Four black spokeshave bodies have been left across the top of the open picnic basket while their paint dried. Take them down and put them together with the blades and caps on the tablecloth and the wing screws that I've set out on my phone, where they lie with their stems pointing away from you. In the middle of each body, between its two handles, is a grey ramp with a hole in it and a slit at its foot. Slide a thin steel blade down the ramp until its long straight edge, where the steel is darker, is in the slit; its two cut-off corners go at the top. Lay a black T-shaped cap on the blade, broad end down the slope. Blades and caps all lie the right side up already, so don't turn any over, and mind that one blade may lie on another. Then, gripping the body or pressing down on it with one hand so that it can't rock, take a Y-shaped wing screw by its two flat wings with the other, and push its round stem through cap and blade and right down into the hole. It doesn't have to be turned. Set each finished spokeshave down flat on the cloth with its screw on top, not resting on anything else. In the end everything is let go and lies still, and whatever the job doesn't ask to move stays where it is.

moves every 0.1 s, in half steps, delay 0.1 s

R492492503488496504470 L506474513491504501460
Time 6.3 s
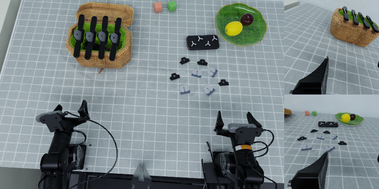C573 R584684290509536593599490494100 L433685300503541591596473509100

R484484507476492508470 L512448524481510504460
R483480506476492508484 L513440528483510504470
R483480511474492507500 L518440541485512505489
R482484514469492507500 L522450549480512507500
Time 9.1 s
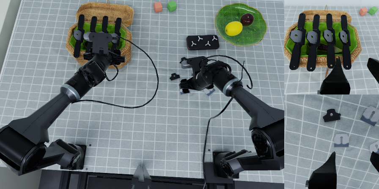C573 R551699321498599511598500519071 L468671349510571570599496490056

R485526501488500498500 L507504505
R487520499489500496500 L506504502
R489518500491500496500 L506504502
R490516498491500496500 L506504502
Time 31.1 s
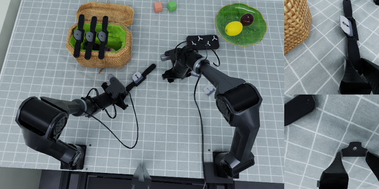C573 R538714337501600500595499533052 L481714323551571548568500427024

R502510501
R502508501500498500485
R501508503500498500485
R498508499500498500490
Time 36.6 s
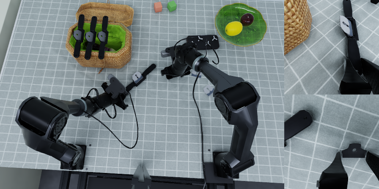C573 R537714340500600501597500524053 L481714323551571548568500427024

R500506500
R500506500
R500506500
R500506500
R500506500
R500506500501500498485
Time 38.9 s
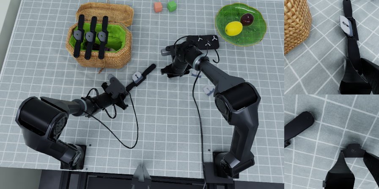C573 R536710340500600500597500523043 L481714323551571548568500427024

R500490500
hold
hold
hold
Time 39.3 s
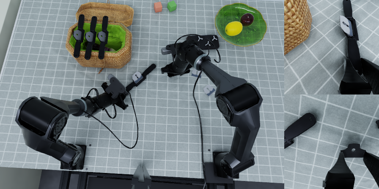C573 R536709340500600501597500523043 L481714323551571548568500427024

hold
R480492496511490504500
R457482494524482509500
R438482493532474512500
R429486496537472514500
R428492498537470514500
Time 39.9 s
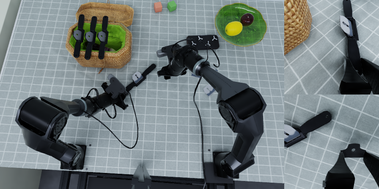C573 R530706338495599511595502532043 L481714323551571548568500427024

R426496497537470514500
R423498498537470514500
R422498497537470516500
R419500499537470516500
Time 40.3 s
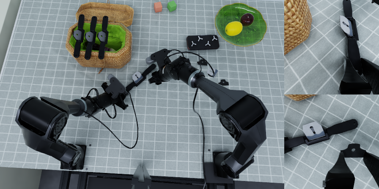C573 R517705336483595528588502547043 L481714323551571548568500427024

R422500497535470516500
R444498500525478512500
R452502501522482511500
R457506500520484510500
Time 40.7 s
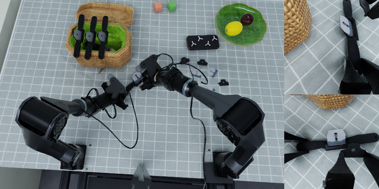C573 R506705334471588538580500560043 L481714323551571548568500427024

R460510499518486509500
R465514497514488508500
R471516497513490505500
R480520501507492503500
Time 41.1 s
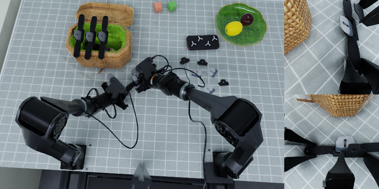C573 R500705334464583544576498565043 L481714323551571548568500427024

R485524505504496501500
R492524505
R489522506
R486518508
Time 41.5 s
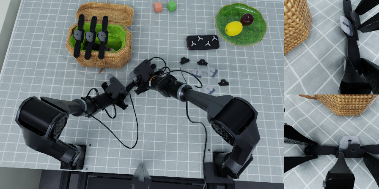C573 R498708334463582544574497567043 L481714323551571548568500427024

R486514509
R487508510
R490504509
R493502508
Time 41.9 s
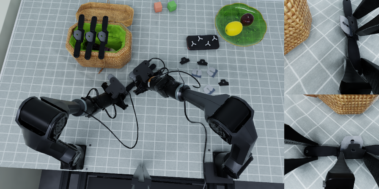C573 R498710334464582543574498567043 L481714323551571548568500427024

R493502508
R493502508
R493502506
R497500503
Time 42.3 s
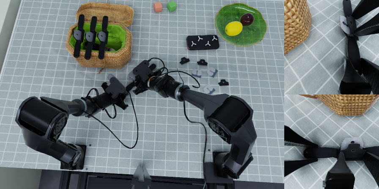C573 R497710335463582544574497567043 L481714323551571548568500427024

hold
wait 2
R498502499
R496502500
R495504502
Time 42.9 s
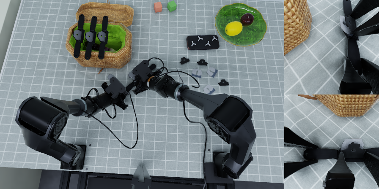C573 R496710335462581545574497567043 L481714323551571548568500427024

R497504503
R499502504
hold
hold
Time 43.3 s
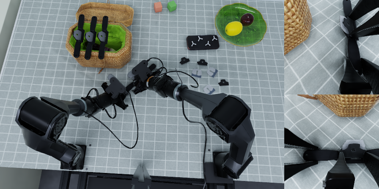C573 R496710335462581545574497567043 L481714323551571548568500427024

hold
R500500500500500500514
R500502500500500500508
R501502498
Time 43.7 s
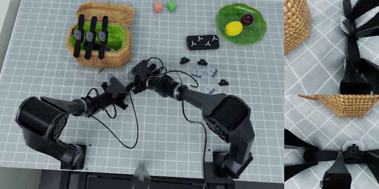C573 R496710336462581545574497567050 L481714323551571548568500427024

hold
hold
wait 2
R514480486502498501500
R526460472503498503500
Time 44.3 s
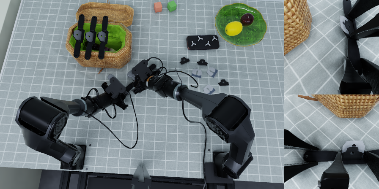C573 R496710335462581545574497567051 L481714323551571548568500427024

R549458491506506507500
R562466518507516509500
R575478538507522509500
R560486534505518508500
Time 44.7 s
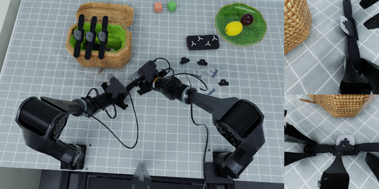C573 R503705335461578548576497565051 L481714323551571548568500427024

R560490534506518507500
R565490536508518507500
R578492543508522507500
R561492532506518507500
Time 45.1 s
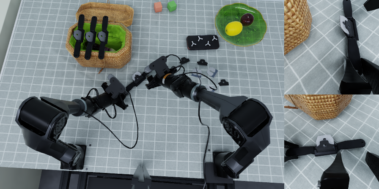C573 R513704341464575555582498557051 L481714323551571548568500427024

R560492534509518505500
R565492536508520507500
R578492543510524506500
R559492531507518505500
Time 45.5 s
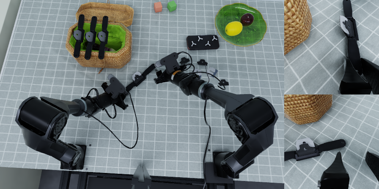C573 R523704347468572561588498548051 L481714323551571548568500427024

R561492532509518505500
R568492535510520506500
R578494541510522506500
R559496529507516503500
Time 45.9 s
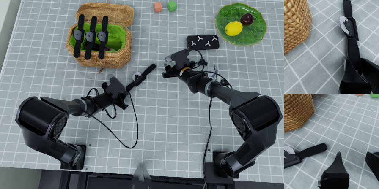C573 R533703353473568568592499538051 L481714323551571548568500427024

R559498529507516503500
R567504532509518504500
R580506537512522502500
R561506526508516501500
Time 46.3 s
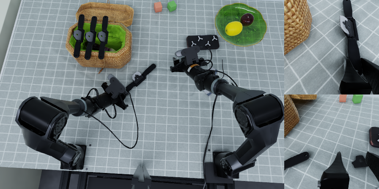C573 R543702359478563575596500528051 L481714323551571548568500427024

R560504528508516501500
R567502532510518502500
R581502540512522502500
R561500530508518501500
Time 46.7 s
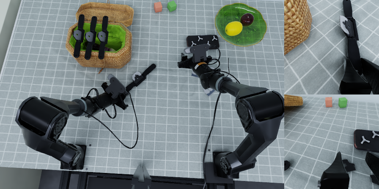C573 R553703364484558580598499520051 L481714323551571548568500427024

R562498533510518502500
R565496538513518501500
R570496540514520501500
R560496534513516501500
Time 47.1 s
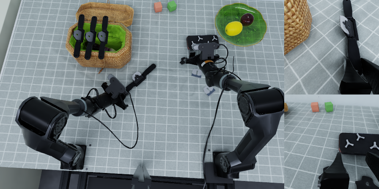C573 R563704370492554584599499510051 L481714323551571548568500427024

R549498528510514502500
R542502525508512501500
R539504522506510500500
R536504518504510500500
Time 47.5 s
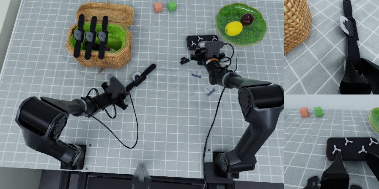C573 R570704374497550587600499504051 L481714323551571548568500427024

R530502516504508500500
R527500515504506500500
R525500514504506500500
R523500513504506500500
